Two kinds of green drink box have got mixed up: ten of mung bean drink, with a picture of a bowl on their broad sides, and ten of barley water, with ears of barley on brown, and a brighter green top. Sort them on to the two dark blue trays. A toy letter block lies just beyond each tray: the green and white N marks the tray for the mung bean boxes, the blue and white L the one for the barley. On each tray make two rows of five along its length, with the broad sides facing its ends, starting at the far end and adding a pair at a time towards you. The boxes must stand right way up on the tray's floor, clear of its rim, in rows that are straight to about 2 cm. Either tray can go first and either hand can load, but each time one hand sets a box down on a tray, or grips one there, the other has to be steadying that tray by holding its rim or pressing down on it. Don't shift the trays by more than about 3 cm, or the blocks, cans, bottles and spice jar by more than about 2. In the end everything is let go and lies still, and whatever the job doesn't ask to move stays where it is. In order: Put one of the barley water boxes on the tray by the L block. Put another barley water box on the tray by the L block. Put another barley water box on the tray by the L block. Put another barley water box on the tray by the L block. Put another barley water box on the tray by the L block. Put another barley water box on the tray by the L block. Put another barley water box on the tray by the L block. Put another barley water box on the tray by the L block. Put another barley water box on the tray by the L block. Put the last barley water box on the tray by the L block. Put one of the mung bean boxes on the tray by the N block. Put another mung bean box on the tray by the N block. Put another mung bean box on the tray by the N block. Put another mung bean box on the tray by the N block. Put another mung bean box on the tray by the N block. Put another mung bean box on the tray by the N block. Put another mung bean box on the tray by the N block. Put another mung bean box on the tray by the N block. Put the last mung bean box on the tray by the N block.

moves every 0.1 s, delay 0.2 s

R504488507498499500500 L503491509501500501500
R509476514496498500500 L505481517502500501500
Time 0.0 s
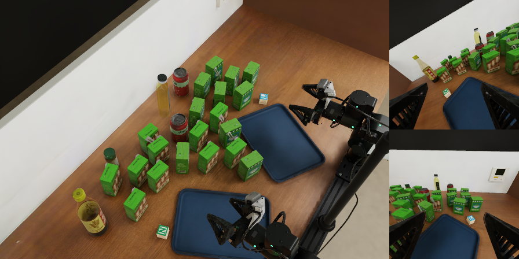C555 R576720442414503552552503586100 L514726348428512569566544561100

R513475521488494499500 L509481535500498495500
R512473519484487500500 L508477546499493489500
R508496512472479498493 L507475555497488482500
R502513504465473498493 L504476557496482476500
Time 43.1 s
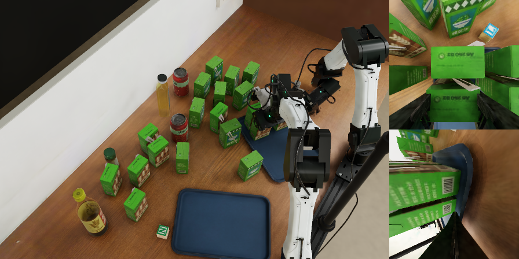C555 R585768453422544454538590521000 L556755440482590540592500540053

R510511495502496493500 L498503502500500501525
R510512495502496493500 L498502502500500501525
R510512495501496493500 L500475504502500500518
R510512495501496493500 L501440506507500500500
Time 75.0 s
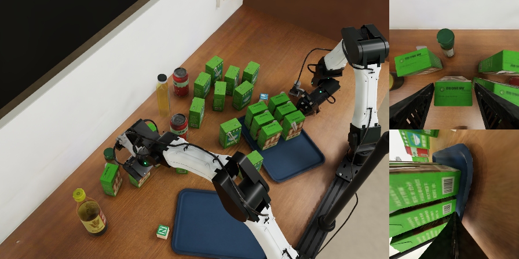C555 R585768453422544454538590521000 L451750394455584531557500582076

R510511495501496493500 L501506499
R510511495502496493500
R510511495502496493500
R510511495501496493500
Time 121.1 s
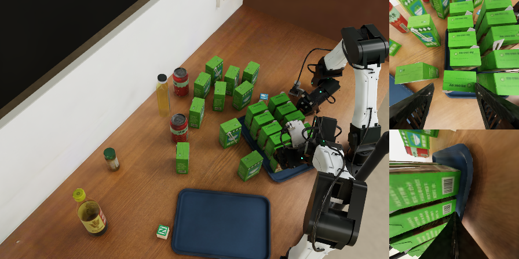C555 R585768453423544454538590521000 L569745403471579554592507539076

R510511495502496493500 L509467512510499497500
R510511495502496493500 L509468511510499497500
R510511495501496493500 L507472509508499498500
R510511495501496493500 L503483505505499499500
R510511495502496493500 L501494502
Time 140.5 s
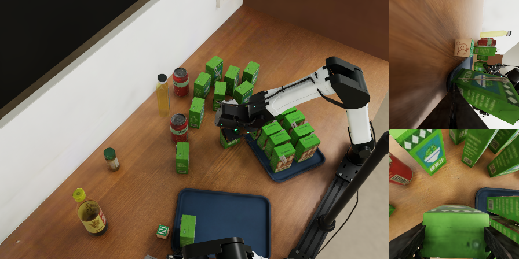C555 R528759435476585546588499547055 L489772334506545589507411544000

R456433446501478512490 L510519492490504498500
R456446436500471508490 L510519492490504498500
R457454430500465507490 L510519492490504498500
R457460428500461506490 L510519492490504498500
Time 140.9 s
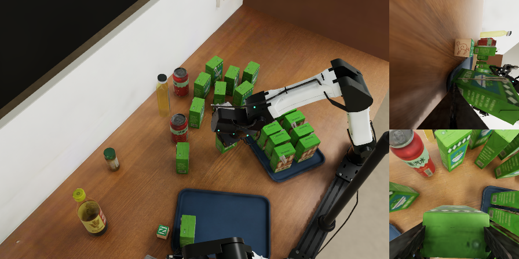C555 R518747418464584541578503562055 L489772334506545589507411544000

R457473427501459504490 L510519492490504498500
R455480425501457504490 L510519492490504498500
R455490427500460504490 L510519492490504498500
R456496428500462504490 L510519492490504498500
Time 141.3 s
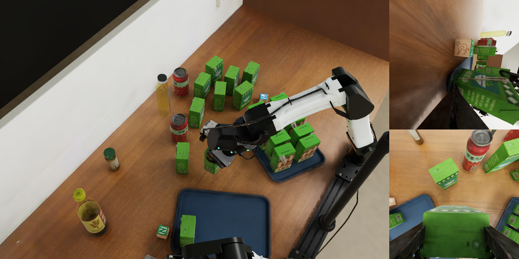C555 R506742392450584523548505588055 L489772334506545589507411544000

R461498440499470505490 L510519492490504498500
R466498450499477505490 L510519492490504498500
R473493468499487506490 L510519492490504498500
R474488479499494507490 L510520492490504498500
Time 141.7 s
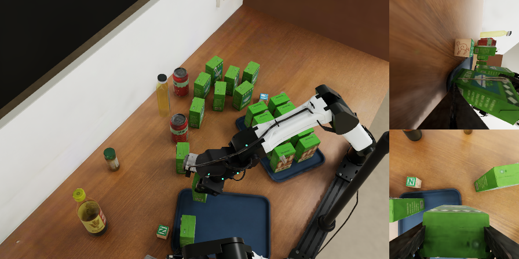C555 R497751371448585506518504598055 L489772334506545589507411544000

R480489490499497506490 L510519492490504498500
R484492497499498506490 L510519492490504498500
R486491499499498506490 L510520492490504498500
R487490499499499505490 L510520492490504498500
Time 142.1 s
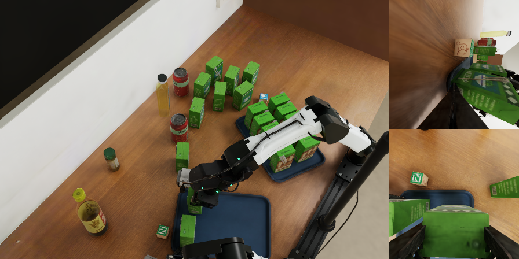C555 R494756366448585505513503599055 L489772334506545589507411544000

R493500500499499501490 L510519492490504498500
R495509500500498499490 L510519492490504498500
R495503500 L510520492490504498500
R494500500 L510520492490504498500
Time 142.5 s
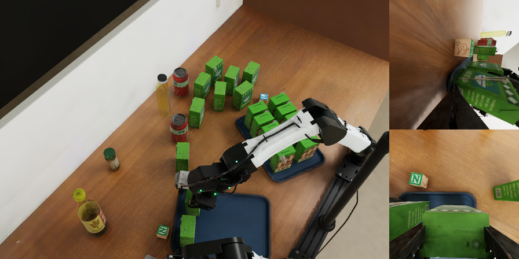C555 R493758366447585504513503599055 L489772334506545589507411544000

R494499500 L510520492490504498500
R495499500 L510520492490504498500
R495500500 L510520492490504498500
R495500500 L510520492490504498500
R495499500 L510520492490504498500
R496499499 L510520492490504498500
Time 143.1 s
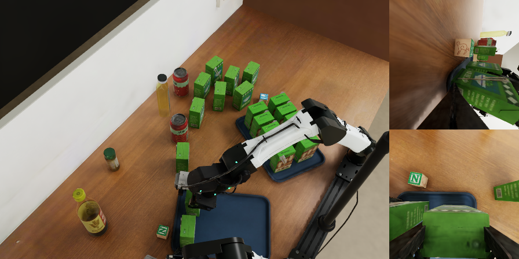C555 R493758366447585504512503599055 L489772334506545589507411544000

R497499498 L510520492490504498500
R499499498 L510520492490504498500
R499499499 L510520492490504498500
L510520492490504498500
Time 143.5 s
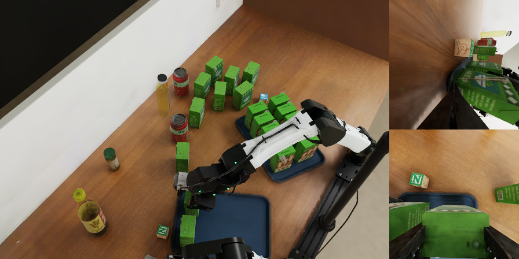C555 R492758365446584504511503599055 L489772334506545589507411544000

L510520492490504498500
L510520492490504498500
L510520492490504498500
L510520492490504498500
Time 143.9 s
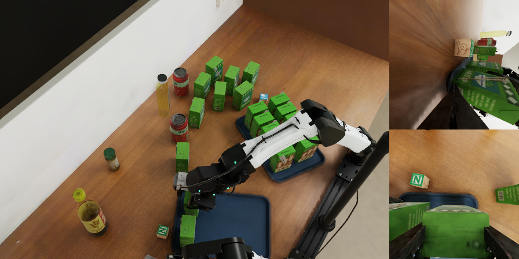C555 R492758365446584503511503599055 L489772334506545589507411544000

R500499500500501501526 L510520492490504498500
R500498500500501501526 L510520492490504498500
R498470498498501504518 L510520492490504498500
R497442497498501506500 L510520492490504498500
